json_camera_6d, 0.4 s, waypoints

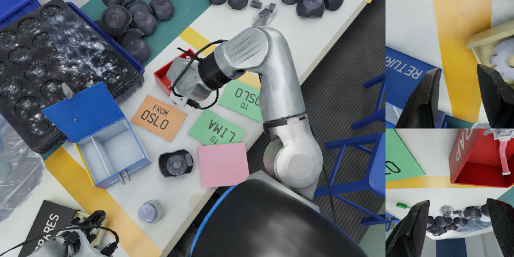R 29 -154 669, 29 -22 93, -81 -58 11, 54. L -232 220 590, 12 -5 99, -70 71 12, 33. Camera 690, 0 -31 -95
{"right": {"position": [0.029, -0.154, 0.669], "rotation": [-0.517, 0.782, 0.349, -0.806, -0.581, 0.109], "gripper": 0.054}, "left": {"position": [-0.232, 0.220, 0.590], "rotation": [0.707, 0.706, -0.047, -0.697, 0.706, 0.124], "gripper": 0.033}}

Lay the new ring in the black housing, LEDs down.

{"right": {"position": [0.029, -0.154, 0.669], "rotation": [-0.516, 0.782, 0.349, -0.807, -0.581, 0.109], "gripper": 0.056}, "left": {"position": [-0.292, 0.260, 0.571], "rotation": [0.685, 0.727, -0.046, -0.718, 0.664, -0.207], "gripper": 0.033}}
